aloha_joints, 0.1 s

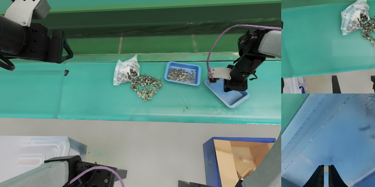R joints -5 126 91 -56 1 -86, 401 -268 23, -3 -1 -100, 99 -15 -3, 4. L joints 14 73 91 -79 5 12, 271 281 317, 48 3 -88, 1 -100 -2, 90. Camera 57 0 559, 46 14 -88, 16 -98 -8
[0.236, 1.282, 1.591, -1.385, 0.089, 0.211, 1.00, -0.093, 2.200, 1.587, -0.986, 0.013, -1.507, 0.05]

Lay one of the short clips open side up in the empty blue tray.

[0.236, 1.282, 1.591, -1.385, 0.089, 0.211, 1.00, -0.099, 2.202, 1.580, -0.953, -0.001, -1.539, 0.01]
